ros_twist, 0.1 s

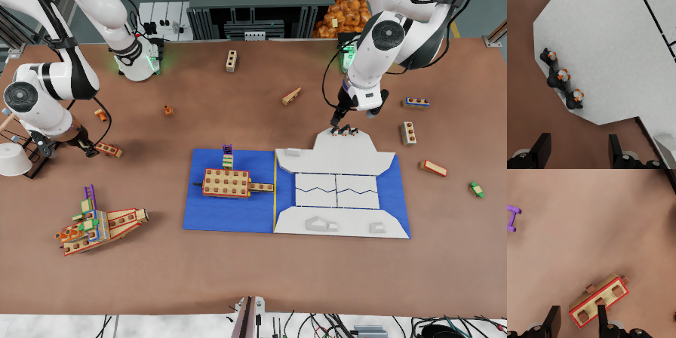R 458 -580 122, -6 -18 -98, -78 -60 15, 39. L 363 316 173, 0 0 -100, 83 -55 0, 58. Camera 826 30 936, -33 -2 -94, 0 100 -2

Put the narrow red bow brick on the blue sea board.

right_twist: {linear: {x: -0.041, y: 0.031, z: 0.001}, angular: {x: -0.41, y: -0.16, z: -1.00}}
right_gripper: {position: 0.039}
left_twist: {linear: {x: 0.000, y: 0.000, z: 0.000}, angular: {x: 0.00, y: 0.00, z: 0.00}}
left_gripper: {position: 0.058}
